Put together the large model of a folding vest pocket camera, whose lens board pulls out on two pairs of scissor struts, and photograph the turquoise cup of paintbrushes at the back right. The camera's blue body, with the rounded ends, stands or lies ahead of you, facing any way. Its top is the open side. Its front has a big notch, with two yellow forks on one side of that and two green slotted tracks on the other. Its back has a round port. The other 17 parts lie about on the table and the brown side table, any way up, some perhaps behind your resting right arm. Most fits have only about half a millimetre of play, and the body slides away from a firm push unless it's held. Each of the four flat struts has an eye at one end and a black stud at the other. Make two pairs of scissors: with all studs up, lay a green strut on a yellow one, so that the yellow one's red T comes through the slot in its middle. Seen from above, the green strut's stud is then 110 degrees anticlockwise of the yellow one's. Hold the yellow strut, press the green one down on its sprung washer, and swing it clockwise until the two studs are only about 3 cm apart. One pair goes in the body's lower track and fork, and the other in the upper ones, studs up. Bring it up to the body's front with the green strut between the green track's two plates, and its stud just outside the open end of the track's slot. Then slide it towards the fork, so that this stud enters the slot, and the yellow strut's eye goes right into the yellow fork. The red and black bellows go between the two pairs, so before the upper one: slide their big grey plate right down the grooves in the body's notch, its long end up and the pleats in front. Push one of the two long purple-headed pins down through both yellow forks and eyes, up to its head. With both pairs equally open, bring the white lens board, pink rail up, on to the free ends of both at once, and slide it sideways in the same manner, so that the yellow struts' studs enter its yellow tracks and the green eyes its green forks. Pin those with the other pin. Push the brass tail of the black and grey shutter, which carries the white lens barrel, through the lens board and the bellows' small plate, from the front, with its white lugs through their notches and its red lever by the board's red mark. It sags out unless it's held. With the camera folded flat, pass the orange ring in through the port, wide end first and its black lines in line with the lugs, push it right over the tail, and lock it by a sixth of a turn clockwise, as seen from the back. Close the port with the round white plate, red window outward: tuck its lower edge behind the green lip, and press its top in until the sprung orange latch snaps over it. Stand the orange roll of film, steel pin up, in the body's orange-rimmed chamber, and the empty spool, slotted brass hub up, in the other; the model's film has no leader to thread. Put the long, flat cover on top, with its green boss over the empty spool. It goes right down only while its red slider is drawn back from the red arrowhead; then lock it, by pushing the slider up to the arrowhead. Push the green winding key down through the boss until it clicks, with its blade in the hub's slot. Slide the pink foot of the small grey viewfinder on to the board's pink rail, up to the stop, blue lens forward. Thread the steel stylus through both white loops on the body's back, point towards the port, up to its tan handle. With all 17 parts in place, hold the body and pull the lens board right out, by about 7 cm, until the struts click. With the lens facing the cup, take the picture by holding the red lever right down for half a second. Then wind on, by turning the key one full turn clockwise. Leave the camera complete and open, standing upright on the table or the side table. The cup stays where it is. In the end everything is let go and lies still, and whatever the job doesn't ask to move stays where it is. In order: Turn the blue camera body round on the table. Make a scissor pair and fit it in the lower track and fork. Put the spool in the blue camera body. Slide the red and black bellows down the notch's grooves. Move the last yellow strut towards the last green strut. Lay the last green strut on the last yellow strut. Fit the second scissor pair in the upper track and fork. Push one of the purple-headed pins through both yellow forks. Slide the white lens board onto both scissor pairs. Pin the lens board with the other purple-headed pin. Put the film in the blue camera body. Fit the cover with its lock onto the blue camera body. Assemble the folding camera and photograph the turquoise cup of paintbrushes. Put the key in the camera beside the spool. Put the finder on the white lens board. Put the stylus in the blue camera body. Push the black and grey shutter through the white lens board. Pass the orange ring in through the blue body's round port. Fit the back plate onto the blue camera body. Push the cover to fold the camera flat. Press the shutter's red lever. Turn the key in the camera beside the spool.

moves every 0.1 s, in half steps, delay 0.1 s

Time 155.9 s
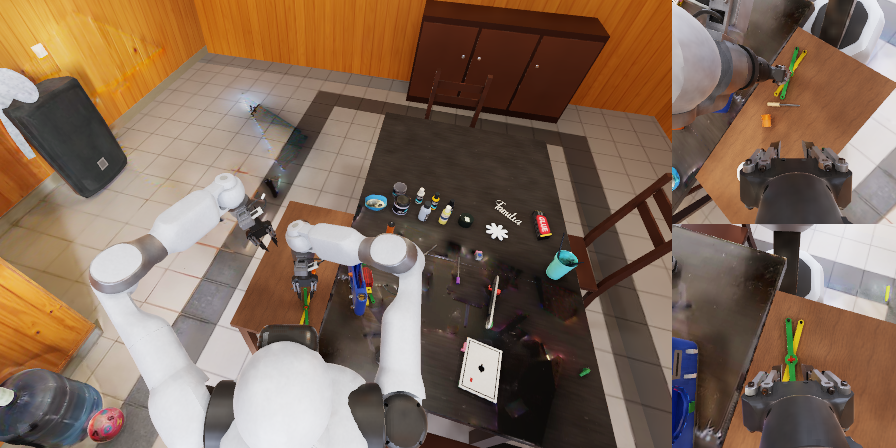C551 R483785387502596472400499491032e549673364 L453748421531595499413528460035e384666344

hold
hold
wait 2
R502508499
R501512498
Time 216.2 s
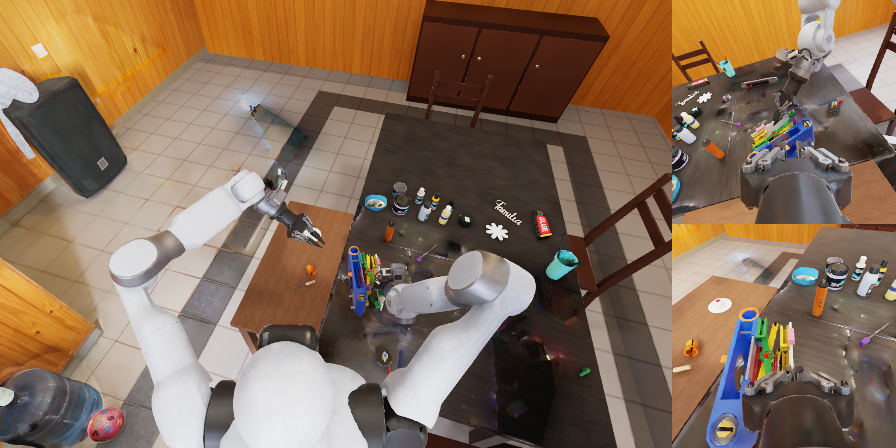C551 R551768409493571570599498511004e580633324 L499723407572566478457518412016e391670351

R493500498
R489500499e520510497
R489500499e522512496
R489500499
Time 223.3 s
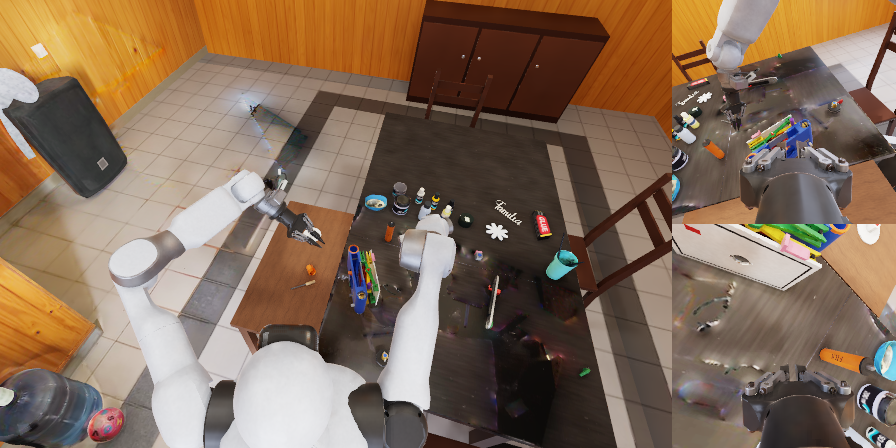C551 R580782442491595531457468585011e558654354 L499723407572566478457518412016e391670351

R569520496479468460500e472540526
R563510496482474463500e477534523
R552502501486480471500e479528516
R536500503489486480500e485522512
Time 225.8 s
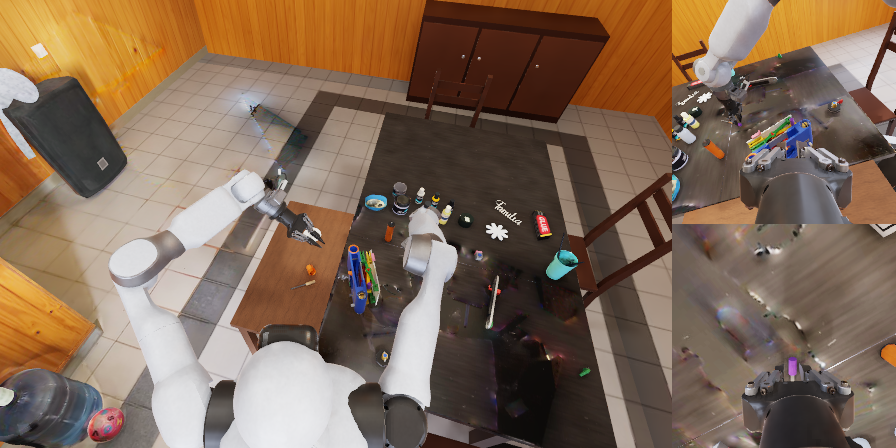C551 R597792441516598515433499575025e566667359 L499723407572566478457518412016e391670351

R497506505
hold
Re512502497
Re512502497
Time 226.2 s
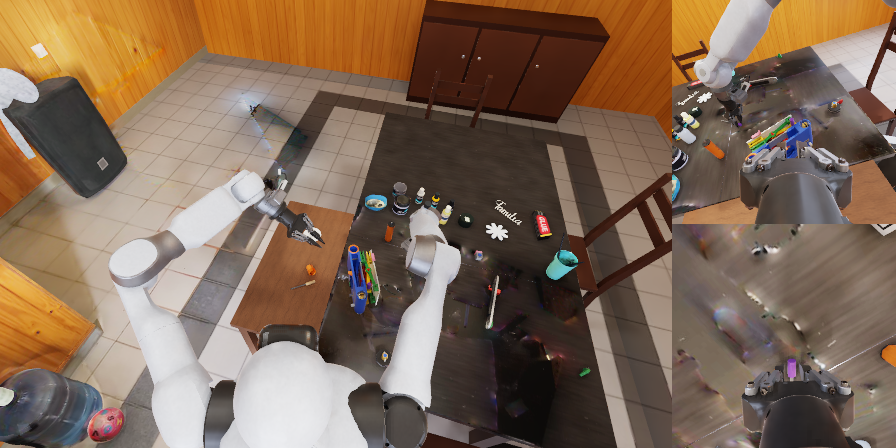C551 R597793441516598515433499574025e568667358 L499723407572566478457518412016e391670351

hold
R500500500500500500476
R502500501499500498476
R501500502500500500485
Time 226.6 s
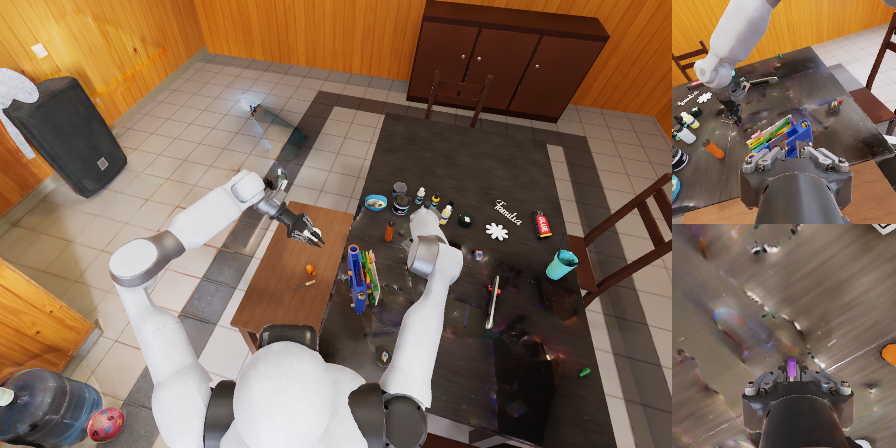C551 R597793441515598515433499575014e569668358 L499723407572566478457518412016e391670351

R500500500500498500489
R500500500500498500489
R499502498500500500489
hold
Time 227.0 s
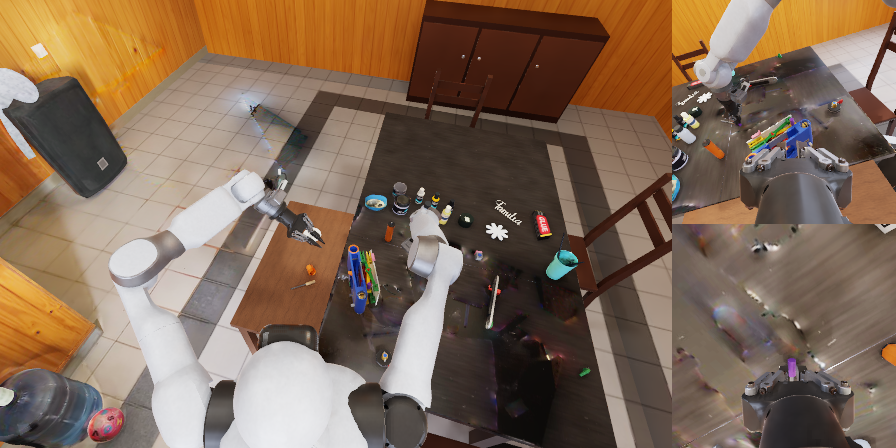C551 R597793442516598516433499574013e569667358 L499723407572566478457518412016e391670351

R500464500
R500430500
R502442508
R502480501
R503502495
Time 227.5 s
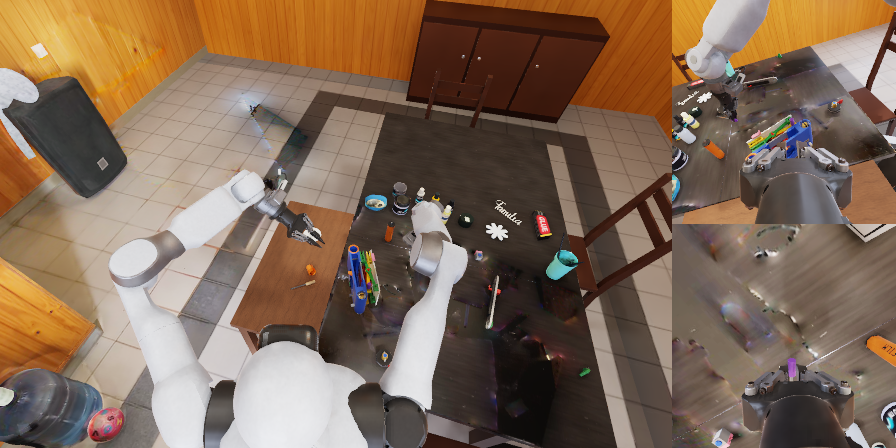C551 R597784442516597516433498574013e569662356 L499723407572566478457518412016e391670351

hold
hold
hold
L508514490497502505500e510498506
L526546466492510519500e539490521
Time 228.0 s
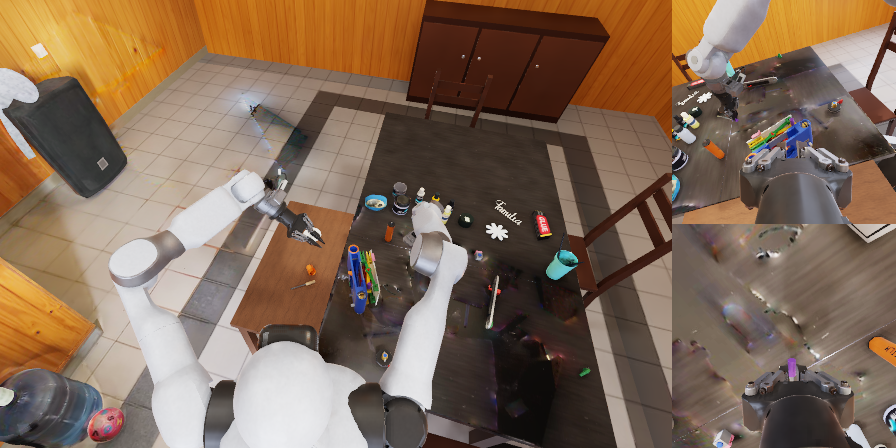C551 R597784442516598516433499574013e569662356 L499723407572566478457517412016e392670351

L544588432486520535500e578480535
L552614408484526548500e609476544
L539626397484528558500e627476541
L524618396487528559500e635478533
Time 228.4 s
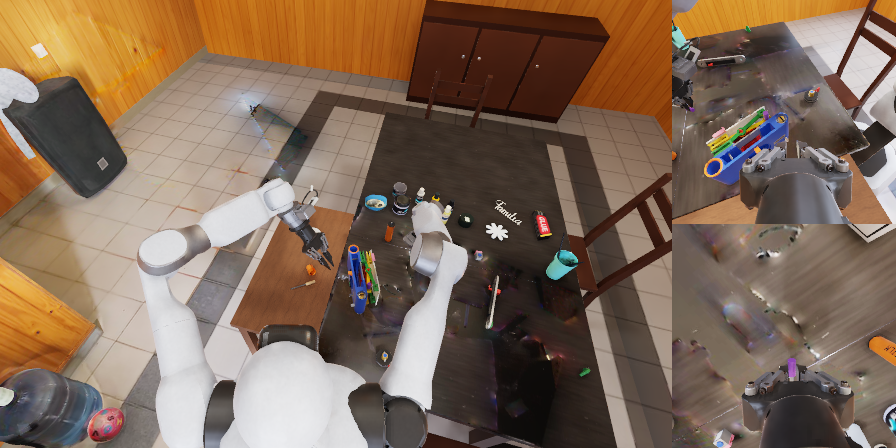C551 R597784442516598516433499574013e569662356 L507742392548579462443495418016e407667357

L509602409492524556500e625482521
L497576433496518547500e602488510
L493544458497510530500e565492504
L494518487501504512500e525496500
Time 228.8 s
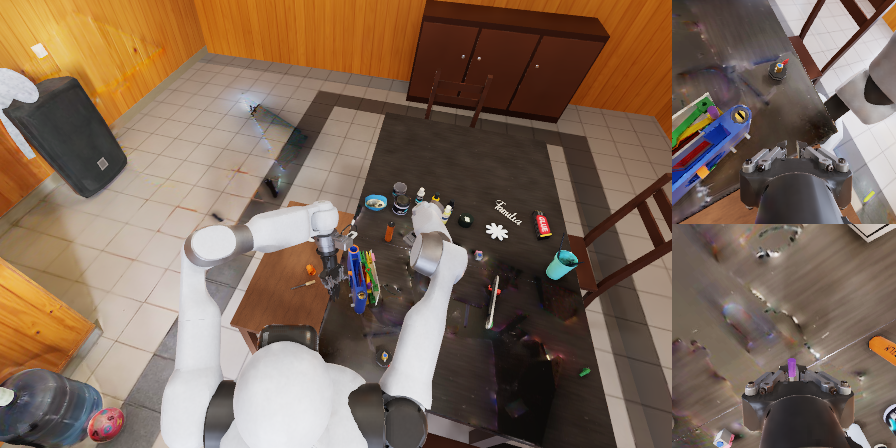C551 R597784442516598516433499574013e569662356 L509760375511587452437469429016e430664362

L494502502
hold
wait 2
R494466493
R487430489
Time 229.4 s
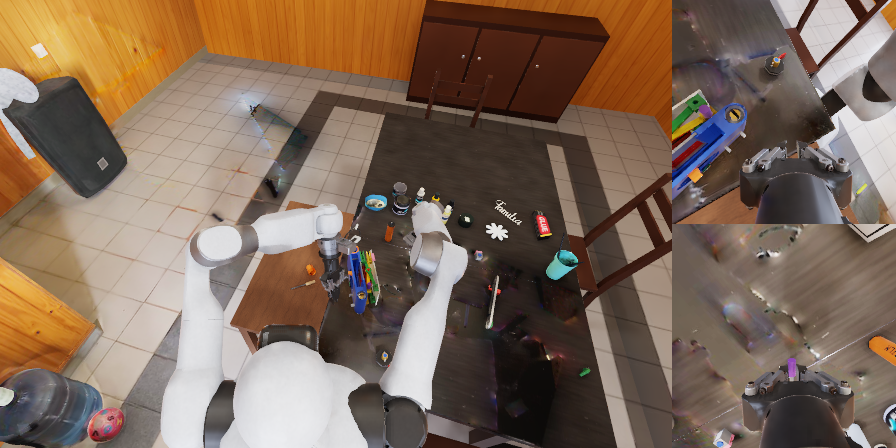C551 R597783441516598515433499574013e569661355 L508761375508588453437468429016e432663362

R483408490
R480410487
R481412484e518450458
R482412486e522454457
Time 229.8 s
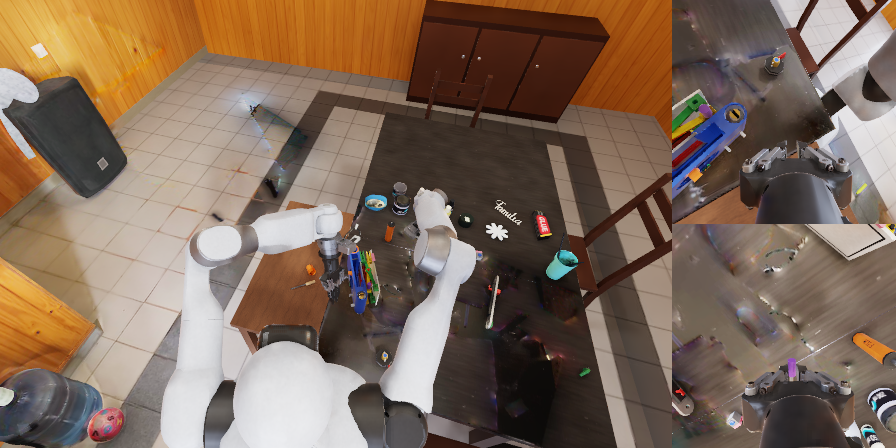C551 R595766438516598515433500574013e569651349 L508761375508588453438468429016e432663362

R484450494
R489484499
R495504495
R498502499
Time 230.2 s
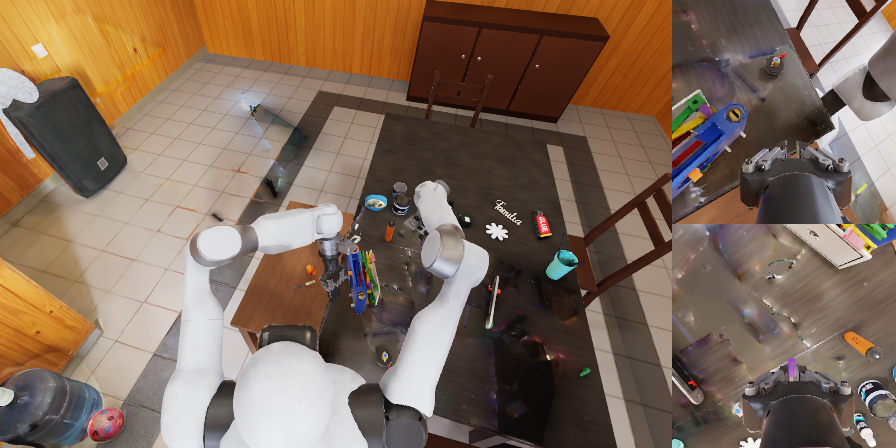C551 R593757437516597516433499574013e571646344 L508761375508588453438468429016e432663362

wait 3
R500502492501502504490e505498495
R504498474501510512490e519486478
R509494448503524526490e538474457
R507492424506534540490e557466433
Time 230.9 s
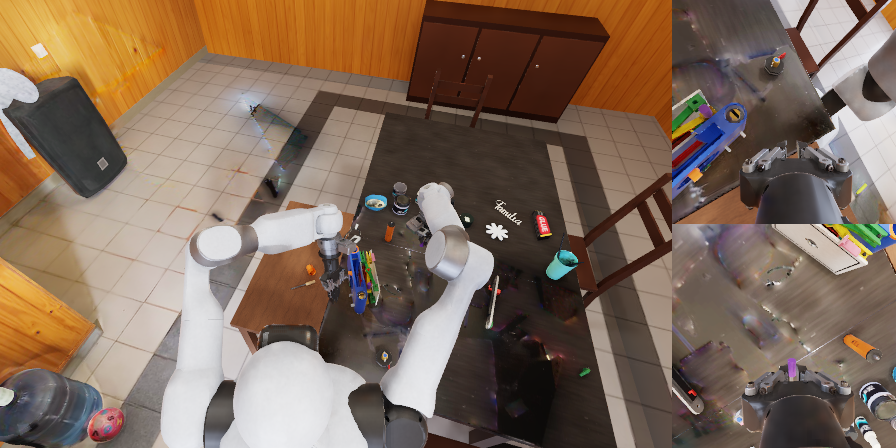C551 R592757434509598516437494578013e574644341 L508761375508588453438468429016e432663362

R496490406507542550490e572462411
R473488398506550562490e580468394
R447484400509554572490e584480381
R424478406508556578490e586494372
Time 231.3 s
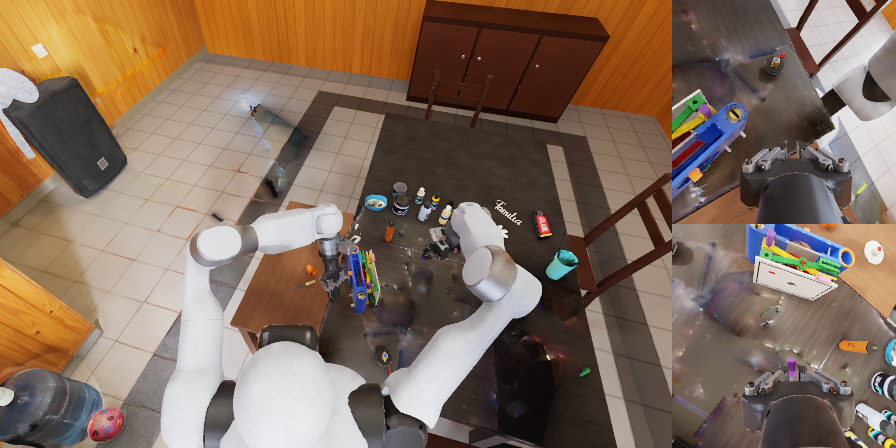C551 R588754417476594524473470591013e588638323 L508761375508588453438468429016e432663362

R398468417506554585490e584510372
R383456432505552588490e579528378
R379446443502548586490e572540388
R380438453499540583490e561550403
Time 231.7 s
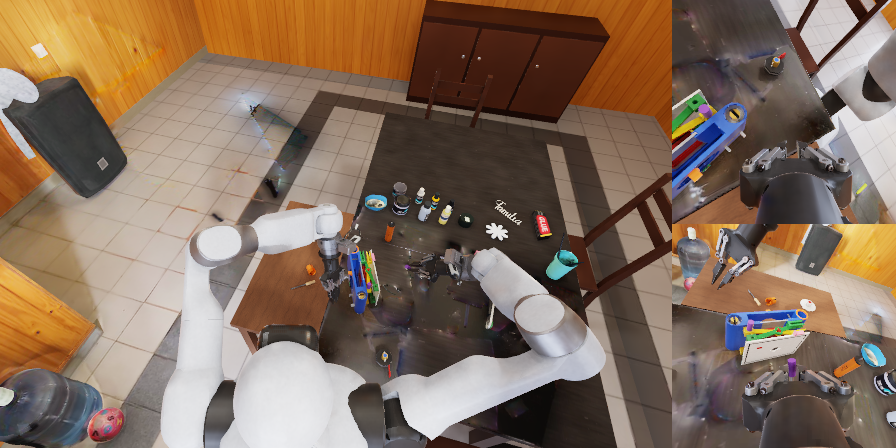C551 R568745403439564546531466589013e605641299 L508761375508588453438468429016e432663362

R393438462495530574490e552554422
R409442470494522562490e540552442
R432454477496514547490e529540459
R459474484497508528490e517526477
